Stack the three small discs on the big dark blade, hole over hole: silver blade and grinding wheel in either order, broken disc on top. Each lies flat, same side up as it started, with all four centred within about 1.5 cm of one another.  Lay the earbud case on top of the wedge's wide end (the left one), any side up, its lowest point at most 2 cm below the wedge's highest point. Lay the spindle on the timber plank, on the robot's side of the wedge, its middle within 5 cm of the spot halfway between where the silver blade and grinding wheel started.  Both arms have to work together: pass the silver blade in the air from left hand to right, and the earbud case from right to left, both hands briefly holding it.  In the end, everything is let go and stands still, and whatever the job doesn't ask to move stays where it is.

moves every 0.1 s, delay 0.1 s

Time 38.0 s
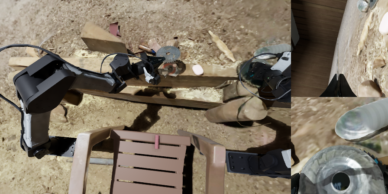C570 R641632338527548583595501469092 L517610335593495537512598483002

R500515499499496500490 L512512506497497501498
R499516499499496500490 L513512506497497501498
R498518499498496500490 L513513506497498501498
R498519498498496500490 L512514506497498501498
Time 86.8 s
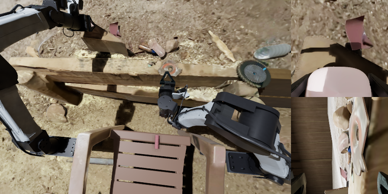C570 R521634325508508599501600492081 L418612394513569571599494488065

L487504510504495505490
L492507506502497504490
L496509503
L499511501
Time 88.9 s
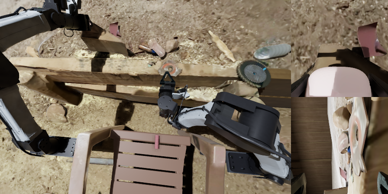C570 R522634325508508599501600492081 L414613397506566575600500492065

R501518515 L500517500
R500522519 L500518502
R499525520 L501516504
R497520517 L502514505
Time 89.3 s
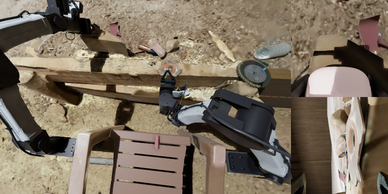C570 R523637329509508599501600492081 L414618396505568573600500492065

R496514515 L502511505
R495509511 L501508504
R495508507 L501508503
R496509504 L501508502
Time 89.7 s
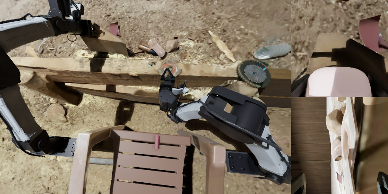C570 R523639333509508599501600492081 L414619397506566575600500492065

R497510503 L501508501
R497510503500499500460 L500508501
R499509502500499500460 L500508501
R499504501500499501460 L501508501
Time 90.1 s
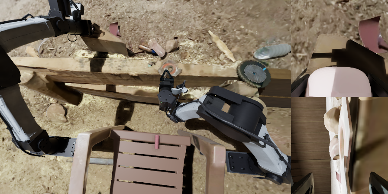C570 R522641333508508599502600491053 L414619397506566575600500492065

R499500501501500501460 L501507500
R499498501501500501466 L500507499
R500499500500500501489 L499507498
R500499500500500500495 L499507498
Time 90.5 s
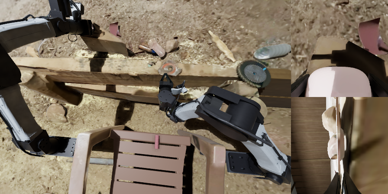C570 R522642333507508599501600492005 L414619398506565576600500492065

R500499500500500500495 L500507498
R500499500500500500495 L500507498
L500507498
L499507498
L499507498
L500507497
L500506497498500500523
L500506497498500500523
L499503497498500500517
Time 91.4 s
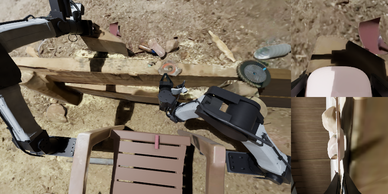C570 R522642333507508599501600492005 L414620398506565576600500492078

L500496496
L499486491
L499477486
L500468475
L501459464
L501458467
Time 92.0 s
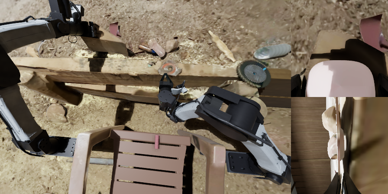C570 R522642333507508599501600492005 L413621395505567574600500493087

L506452466
L510447464505500499500
L511443458506500499500
L509438462508499499500
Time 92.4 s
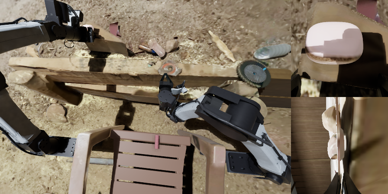C570 R522642333507508599501600492005 L415620383506572569600500491087

L506438469510498499500
L503445474509497499500
L502453477508497499500
L501457481507497499500
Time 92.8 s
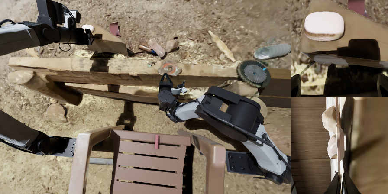C570 R522642333507508599501600492005 L418613373507571570600500490087

L500458484507497499500
L500457487508497499500
L500458488508497499500
L500458488508498499500
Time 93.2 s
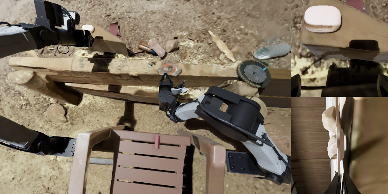C570 R522642333507508599501600492005 L418612369507571570600500491087

L500458488508498499500
L499458488508498499500
L499459490508498499500
L499461493508498499500
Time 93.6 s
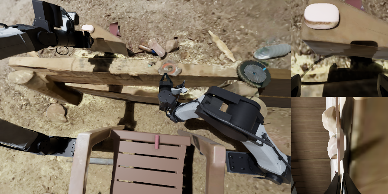C570 R522642333507508599501600492005 L419610366507571570600500490087

L499462495508498499500
L499463495507498499500
L499463495508498499500
L499463496508498499500
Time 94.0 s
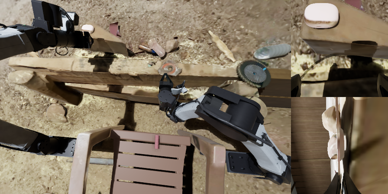C570 R522642333507508599501600492005 L419610365506571570600501491087

L499464497508498498500
L498473499506498499500
L498485500503499499500
L500495501
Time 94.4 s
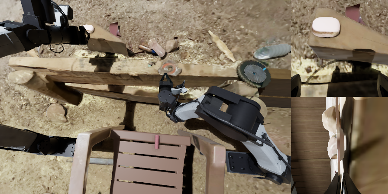C570 R522642333507508599501600492005 L419602364506566575600500492087

L501498501
L501497502
L501497502
L501496503
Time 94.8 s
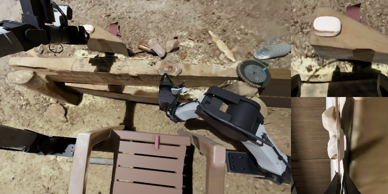C570 R522642333507508599501600492005 L418602364505567574600500493087

L501496503
L501497502
hold
hold
hold
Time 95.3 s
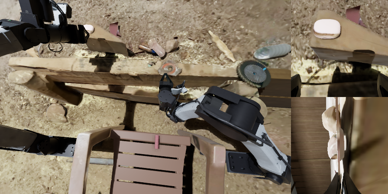C570 R522642333507508599501600492005 L418600364506566575600500493087

R500494500
R500489499
R500476499
R499462499
R506453499
R513453498500499502495
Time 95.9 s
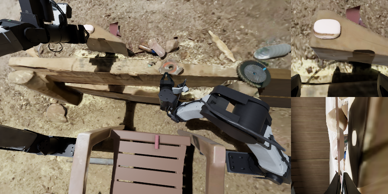C570 R523636333507509599502600491005 L418600364506566575600500493087

R526466497498497500495
R535479498497496499495
R537488498497496499495
R536490498497495500495
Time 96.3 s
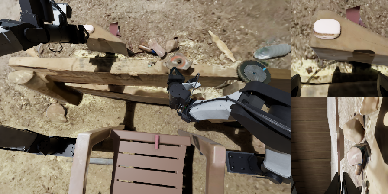C570 R533625332507510599503599490005 L418600364506566575600500493087

R534487498498494502495
R534483498499493503495
R520484499501494504495
R520485499501494504495
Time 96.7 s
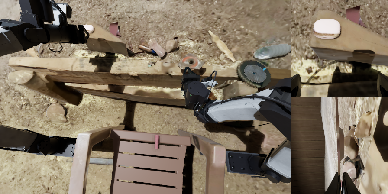C570 R548624331504516599505599484005 L418600364506566575600500493087

R522486499501493504495
R531484497501493504495
R523481501503495504495
R521481501504494504495
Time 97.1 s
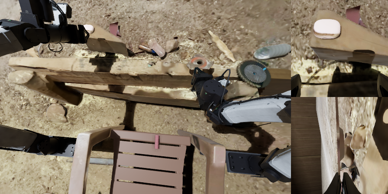C570 R559623330501520598506598480005 L418600364506566575600500493087

R522482500503493504495
R529483497502492504495
R522480501504494504495
R520482501504493503495
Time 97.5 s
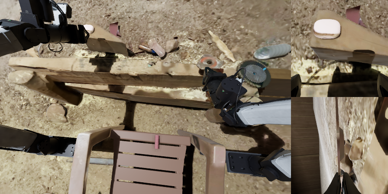C570 R570622330499523597505597477005 L418600364506566575600500493087

R521487500503492502495
R529488497502491502495
R522486500503494502495
R519486500503492502495
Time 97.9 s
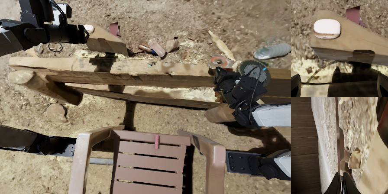C570 R582621329497525597504597476005 L418600364506566575600500493087

R519489499502490501495
R528493497501490501495
R521493498501493500495
R516493498501491500495
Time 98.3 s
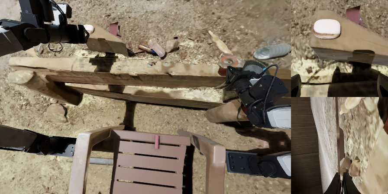C570 R594620329494526596503597474005 L418600364506566575600500493087

R517493498501489500495
R528494498501489500495
R521494499502492500495
R515495498502490500495
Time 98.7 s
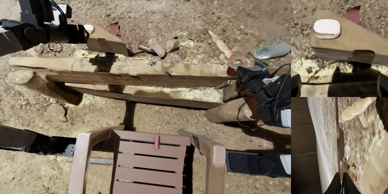C570 R606621328492528596503596472005 L418600364506566575600500493087

R516494499502488500495
R527495499501489500495
R520493501502491499495
R516491505503489498495
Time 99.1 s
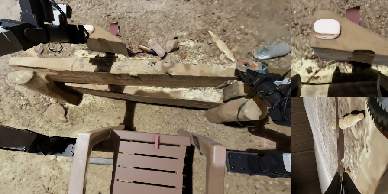C570 R616623325488532594502595468005 L418600364506566575600500493087

R518491506504488498495
R530494506503489499495
R524496506502491499495
R518503505501490499495
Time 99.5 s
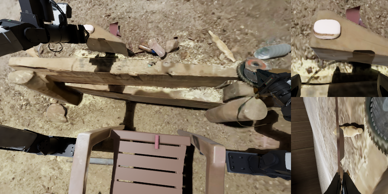C570 R627622325485531594503595469005 L418600365506566575600500493087

R514505504500489499495
R517507504500490500495
R520505504501492499495
R512507504501492499495
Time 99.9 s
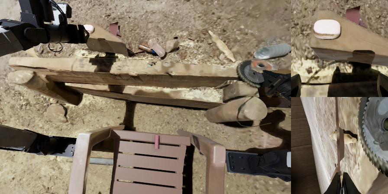C570 R634624325481533592505594467005 L418600365506566575600500493087

R505509505502492499495
R501509505502493500495
R501507506502494500495
R503503507503494499495
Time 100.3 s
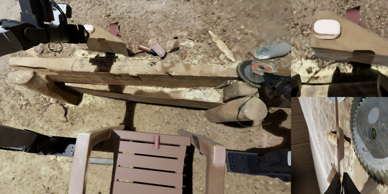C570 R637628324478535591505594465005 L418600365506566575600500493087

R504499508504495498495
R502501507504496498495
R499504506503496499495
R499504506504496499495
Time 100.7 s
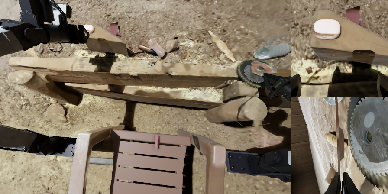C570 R638630324477535591505594465005 L418600365506566575600500493087

R499500507505496499495
R500496508505496498495
R500493508506496497495
R501492508506496497495
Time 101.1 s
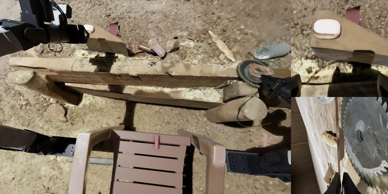C570 R638632324476536590504593463005 L418600364506566575600500493087

R501492508506496497495
R501492508506497498495
R501493507505497498495
R501494505504498498495
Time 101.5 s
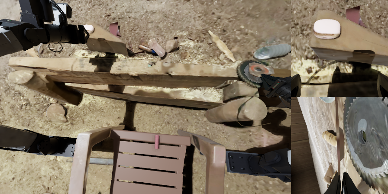C570 R638632325475535590506594466005 L418600364506566575600500493087

R500496503503499499495
R500498502
hold
hold
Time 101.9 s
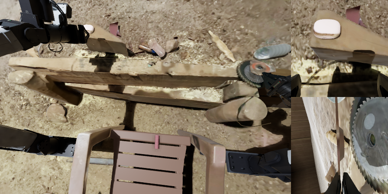C570 R638630326474532591508595469005 L418600364506566575600500493087

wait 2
R500504499
R500506500
R500511500
R500514500
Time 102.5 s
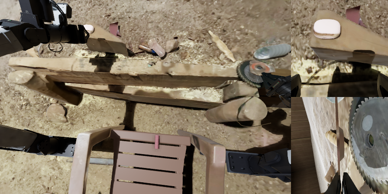C570 R638631326474532591508595469005 L418600364506566575600500493087

R501514500
R501513500
R501507500
R501504500
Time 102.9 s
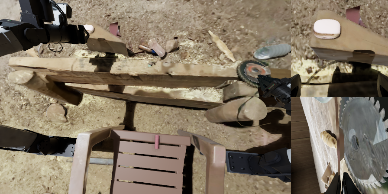C570 R638636326473533591507595468005 L418600364506566575600500493087

hold
hold
hold
hold
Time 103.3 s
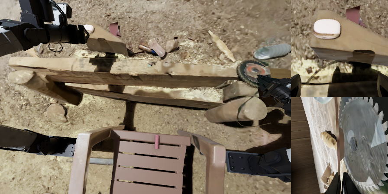C570 R638637326474532591508595469005 L418600364506566575600500493087

hold
R500502499
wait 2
R500501499499500500538
R500500499499500500538
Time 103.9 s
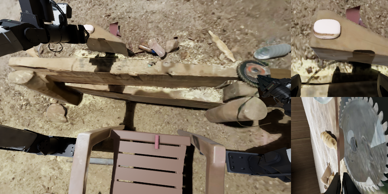C570 R638637326474532591508595469011 L418600364506566575600500493087

R500501499499500500526
hold
R500500498
R500500497
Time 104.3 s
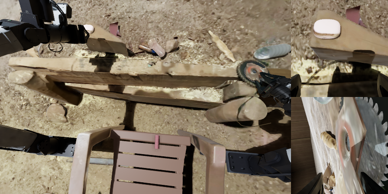C570 R638637326474532591508595469042 L418600364506566575600500493087

R502500491
R502500485
R503498477
R501496472
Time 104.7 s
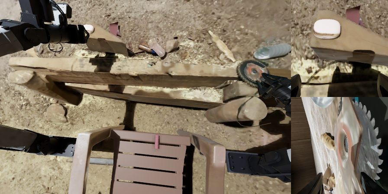C570 R641637324475532592507595469042 L418600364506566575600500493087

R500485472
R498478474499496498500
R491475487498492494523
R485478498496489491523
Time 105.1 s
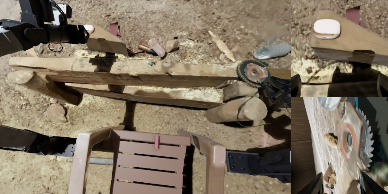C570 R644631317477530592510595471047 L418600364506566575600500493087

R479487510494486488512
R477490520494484485500
R476493524493483483500
R479495523492484481500
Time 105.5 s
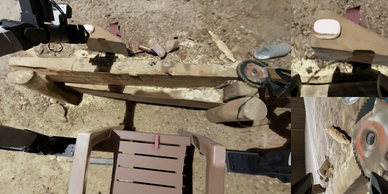C570 R640623321469534589527593474064 L418600364506566575600500493087

R482496523492485479500
R482498522493486477500
R481501521492486477500
R482505520492486477500
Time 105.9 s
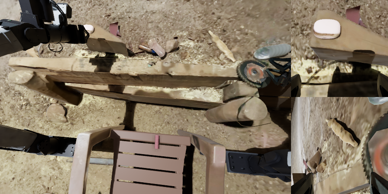C570 R635618332463542583551584480064 L418601364506566575600500493087

R483509521491486477500
R484515521490486478500
R483520520489486478500
R484521519489486477500
